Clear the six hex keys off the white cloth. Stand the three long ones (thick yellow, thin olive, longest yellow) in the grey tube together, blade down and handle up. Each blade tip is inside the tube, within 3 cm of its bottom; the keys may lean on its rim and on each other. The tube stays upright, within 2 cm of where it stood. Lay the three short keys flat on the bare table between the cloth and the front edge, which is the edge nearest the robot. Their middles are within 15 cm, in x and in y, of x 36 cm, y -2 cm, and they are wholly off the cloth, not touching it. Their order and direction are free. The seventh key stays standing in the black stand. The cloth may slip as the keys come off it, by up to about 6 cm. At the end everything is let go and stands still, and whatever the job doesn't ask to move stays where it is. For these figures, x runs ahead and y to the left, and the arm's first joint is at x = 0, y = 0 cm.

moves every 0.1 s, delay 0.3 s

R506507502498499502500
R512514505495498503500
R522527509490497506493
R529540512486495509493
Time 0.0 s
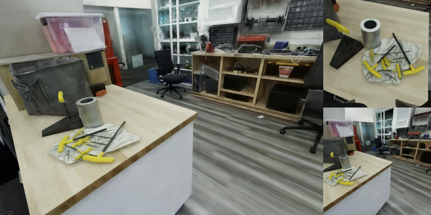C526 R368547355534565568590499456073

R536554514481493513466
R541560516479490515472
R545564519479489516471
R546565519480488516492
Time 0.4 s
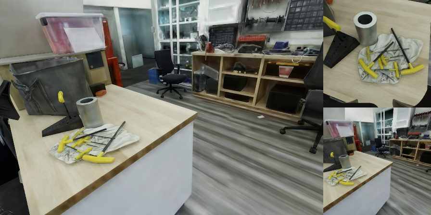C526 R377556359528575560590501456053

R542560518482489515500
R539555517484490513500
R533546515488491510500
R528541513492493508500
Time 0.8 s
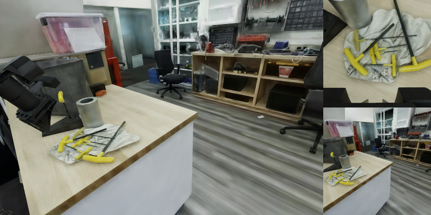C526 R393576365509591540592507462023

R520533509494495506500
R515529506496496505500
R507522502497498504500
R503517498498499504500
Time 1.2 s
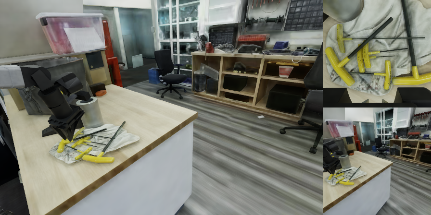C526 R403587370499596529594511468023

R500514495497499504500
R500514495497500504500
R499515495497500504500
R499517494497500504500
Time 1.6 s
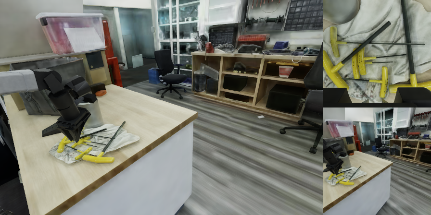C526 R405589372498596529595511469023

R499515495497500504500
R498510496498500503500
R498505498
hold
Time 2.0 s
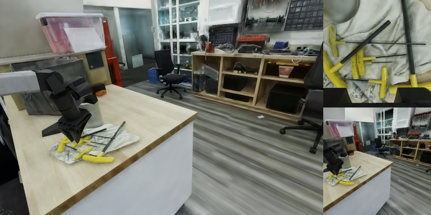C526 R405591371496596527594512469023

hold
hold
R505503507503500498500
R510507514505500497500
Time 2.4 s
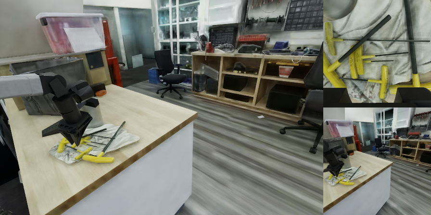C526 R405593371495596527594514469023

R514516518506500496500
R515525519505500497500
R512530515503500498500
R507530510
R504524505
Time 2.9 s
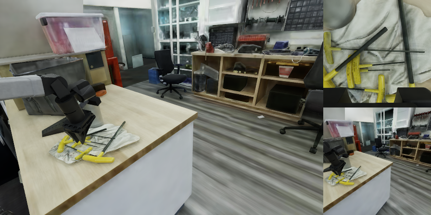C526 R410598377500594534595511470023

R501521500498500501500
R498516497497500502500
R498513497
R499507498
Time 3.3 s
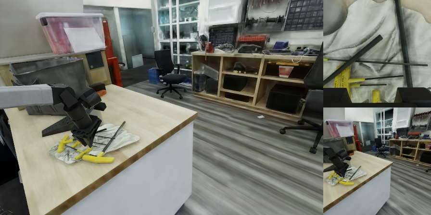C526 R412604379500594535595511470023

R500503499
R500502499
R500502500
R501502500
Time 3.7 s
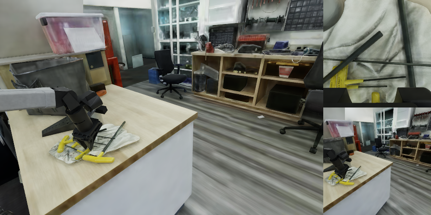C526 R411606379499594533595511470023

R501502500
hold
hold
hold
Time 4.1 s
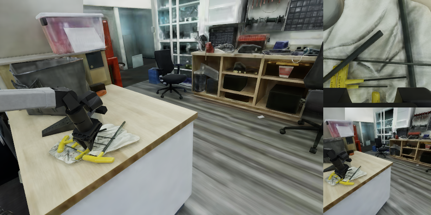C526 R411606379499594533595512470023

hold
R500501500500500500476
R500501500500500500476
R500501500500500500487
R500501500500500500487
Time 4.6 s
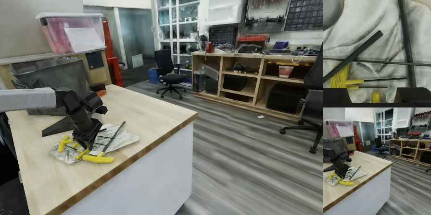C526 R411606379499594533595512470013

R500501500500500500487
R503482503503500497490
R505462505507500494490
R502445503509501491490
R498428501511501489490
R478432486509501488490
R461445475507501488490
R446470462502502492490
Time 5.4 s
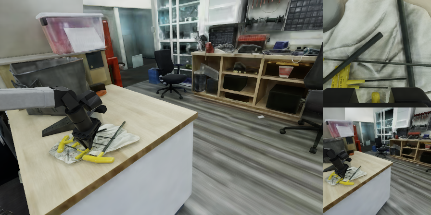C526 R411602379501593536595510471013

R439490463499502494490
R443502466498503496490
R451505469498504496490
R464504476499504496490
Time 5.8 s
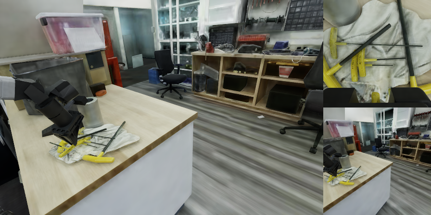C526 R396595367510591539596502471013

R472505482500504496490
R481504490502503496490
R486503494502502497490
R492500498503502497490
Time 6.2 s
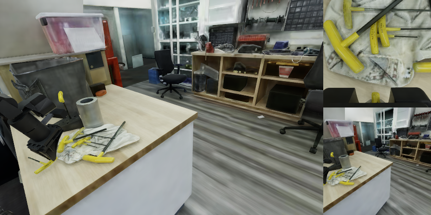C526 R384603358512593535595499470013

R495499501503501497490
R495500502503501498490
R494502501
R493501500
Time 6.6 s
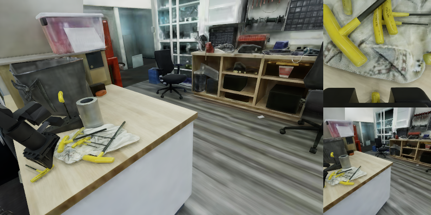C526 R383607357514593534595498469013

R492501498
R491501497
R491501497
R491501497
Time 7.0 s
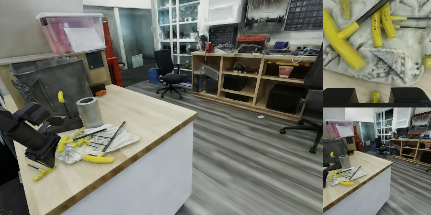C526 R384607358515592536595497468013

R491501497
R491501497
R491501497
R491501497500501500517
R491501497500501500518
R491501497500501500516
R492498498
R494496501
R496495501
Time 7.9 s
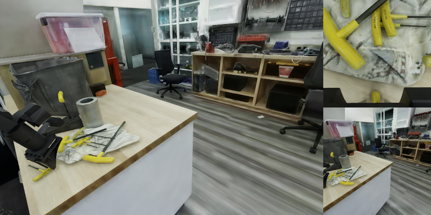C526 R383609357515592535595497468030

R496496500
R497496500
R501478505505499498500
R506461511510499495500
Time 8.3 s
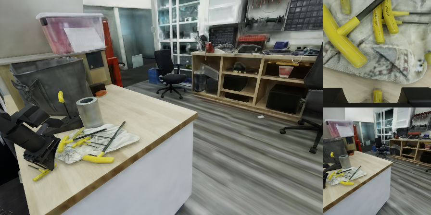C526 R382609357516592535594496467029

R507450514511497493500
R506448516509494493500
R502460521501484494500
R503466530495474493500
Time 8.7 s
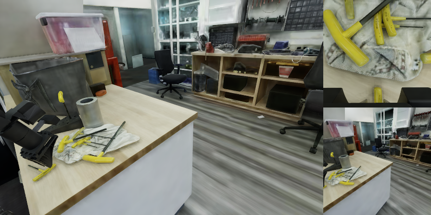C526 R382601358520589541594494467029

R503474538492466492507
R504486540488461492507
R503497534487462493505
R504499533488463493500
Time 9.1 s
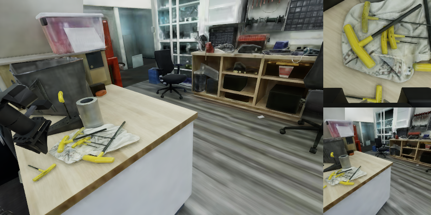C526 R381589363516591539598489485031

R505500530491468494500
R506501529493471494500
R507507524494477495500
R507511521495482496500
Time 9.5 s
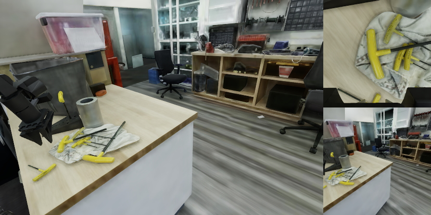C526 R379588372506596528596486525036

R507510515497488497500
R507507509499493497500
R508503507500495498500
R507502506500497498500
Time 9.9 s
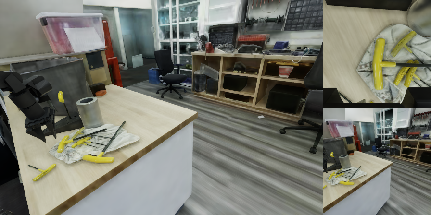C526 R378590377504597524591486540036

R507502507500497498500
R507502506500497498500
R507502505
R505502503
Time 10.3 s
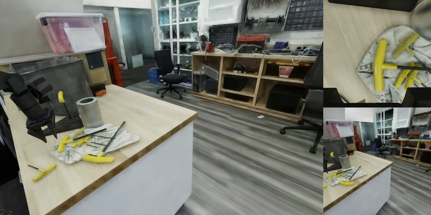C526 R379590377504597524590486542036

R504501502
R503500500
hold
hold
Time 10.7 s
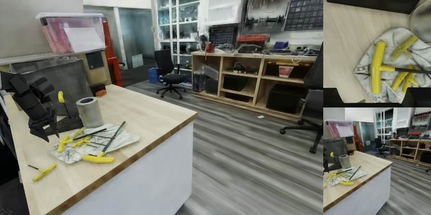C526 R380591379505597524588485544036

hold
R500504504501501501500
R499508508502500502500
R499518511502500503500
R498525512502500504500
R497528510500499504500
R495529506499499505500
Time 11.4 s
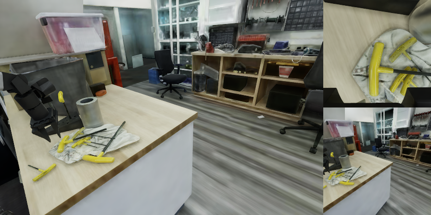C526 R381594381505597525588484544036

R495525503498499505500
R495521502498500504500
R495513502500500503500
R497505503
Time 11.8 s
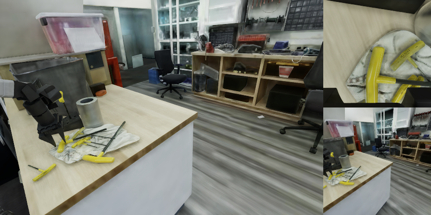C526 R381603382503597522588487545036

R497501502
R496501501
R496501501
R496501501
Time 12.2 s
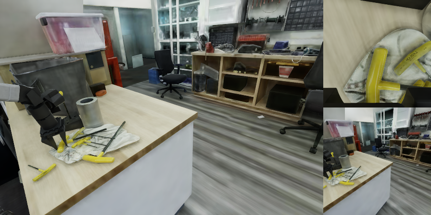C526 R381605382503598522589488545036

R496501500
R496501499
R497501498
R498501497
R499501497
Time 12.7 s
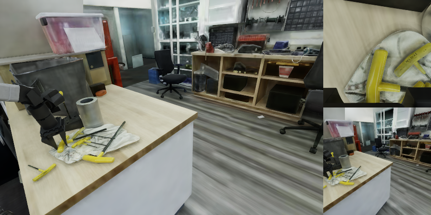C526 R380605383501597523588488545036

R499500498
R499499498
R499499498
R499499498
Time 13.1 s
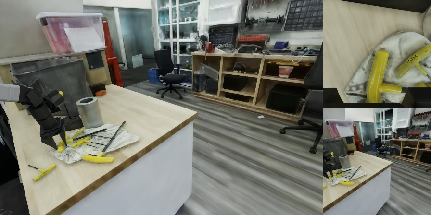C526 R380605383501597523589489545036

R499499498
R499499498
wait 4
R500499500500500500464
R501499500500500500464
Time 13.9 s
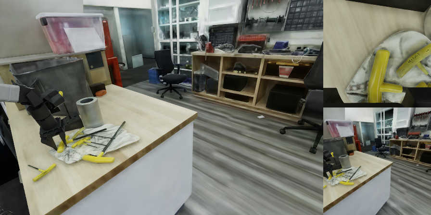C526 R380605383501597523589489545036

R503499502500500499477
R502499502500500499478
R502499502500500499478
R502499502500500499478
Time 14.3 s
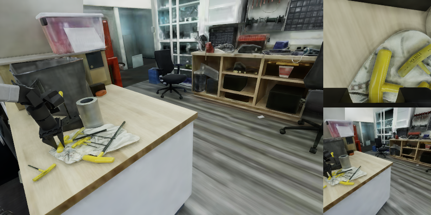C526 R379605382500597522589490545022

R503484505504500498490
R504469508507500496490
R505453510510501496490
R506437512514502497490
R508426514520508503490
R509422517524514510490
R509424517527520517490
R507429516529522522490
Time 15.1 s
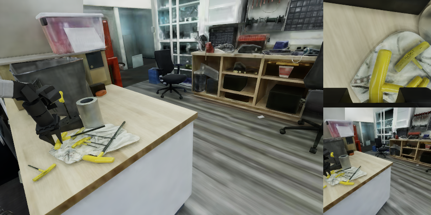C526 R380593383500595530591487540022

R499432523530523525490
R493431532531522526490
R490429536530522528490
R490425536529522529490
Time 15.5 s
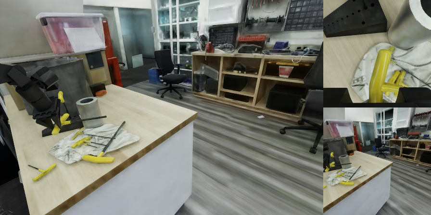C526 R384579386494586550598496518022

R494420533529522530490
R497416531529523530490
R498413529528522531490
R498412526526522532490
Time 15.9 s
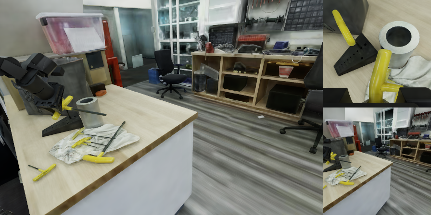C526 R383563399490564576597523493022

R499412525525521533490
R502411524526521533490
R505410523526521533490
R507411522525522534490
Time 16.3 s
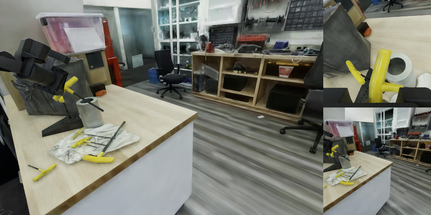C526 R384547409495544590585549481022

R508416524524522534490
R508424527524521534490
R505448529522518533490
R502473533520515532490
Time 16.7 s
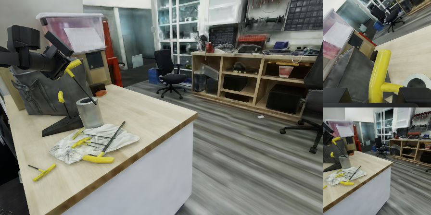C526 R387521418508517598557580481022

R502499532515512529490
R504515529510510527490
R506522522506508522490
R506520517505507518490
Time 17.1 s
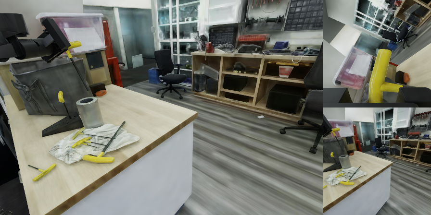C526 R387508425519498598535594495022

R505513511503505511490
R502508508502503507490
R501505506502502503490
R499505506
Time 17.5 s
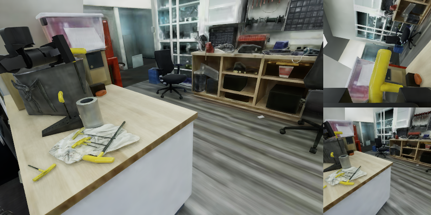C526 R388513430526497596517599498022

R499507506
R498508506
R498508505
R499507503
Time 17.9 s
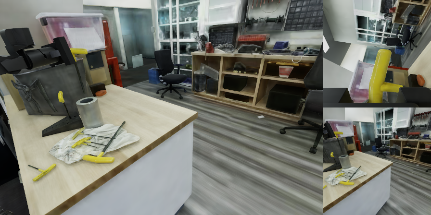C526 R389512431528496596515599500022

R500504501
hold
R501498500
R500498500
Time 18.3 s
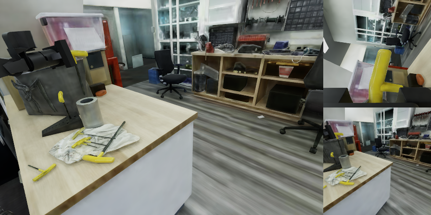C526 R388515432528497596514599499022

hold
R500498500
hold
hold
R500498499
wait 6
R502504503
R503510506
R505523509497500501490
R507536512494500503490
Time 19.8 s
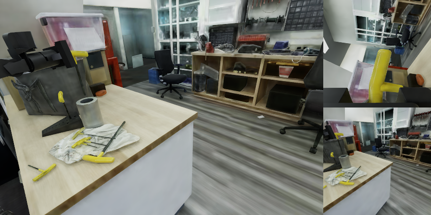C526 R388514432528496596514599500022

R507545513493500503490
R506549512492499503490
R504550512492499503490
R503552512491499502490
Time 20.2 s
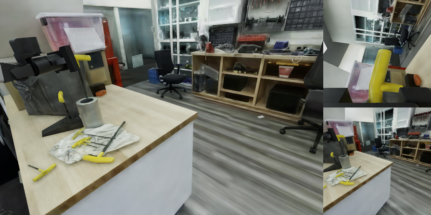C526 R390523435528500596513599496022

R502556509491499502490
R500557507491499501490
R498554502492499501490
R497551499493499500490
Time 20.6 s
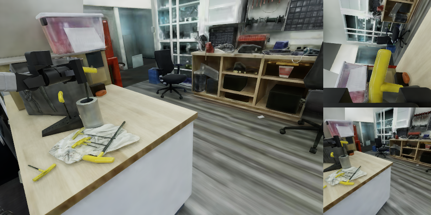C526 R392540439528509596508599488022

R497543497494499500490
R497538496495499499490
R497530496497499499490
R497525497497499499490
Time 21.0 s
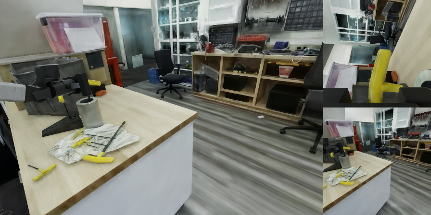C526 R392552438528514595507598483022

R498519498497499499490
R498514499497499499490
R498511499
R499510499
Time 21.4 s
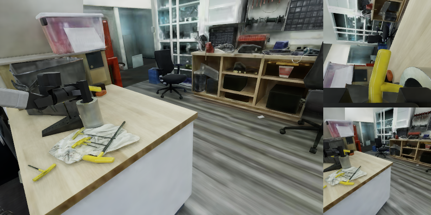C526 R391558437527515595507598482022

R498510499
R498511499
R499509499
R499506500
R499503500
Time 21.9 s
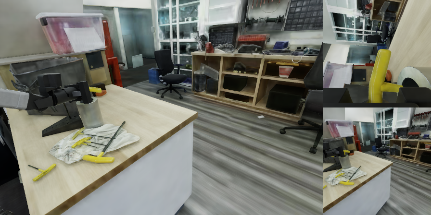C526 R391559437527516595507598481022

hold
hold
hold
hold
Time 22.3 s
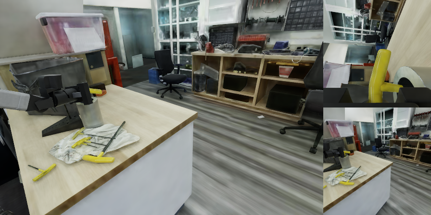C526 R391560437527517595508598480022

R500500500500500500518
R500500500500500500518
R500500500500500500518
hold
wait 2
